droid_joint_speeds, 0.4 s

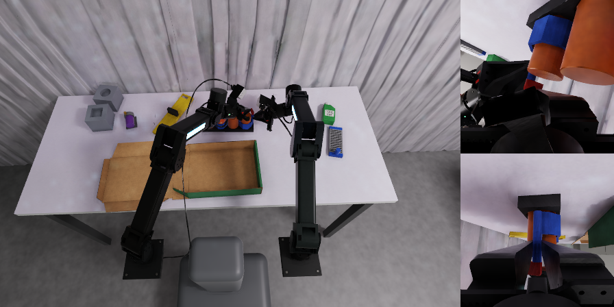R joints -5 163 138 -54 -57 -78, 561 -147 72, 17 83 -53, -98 19 -2, 11. L joints -26 153 118 0 31 1, 568 -115 109, 43 -77 -47, 75 59 -29, 0. Camera -159 -43 1004, 50 1 -87, -1 -100 -2

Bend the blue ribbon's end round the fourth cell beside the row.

[0.00, 0.00, -0.01, 0.00, 0.00, 0.00, 1.00, -0.02, 0.04, 0.08, -0.04, -0.02, -0.02, 1.00]
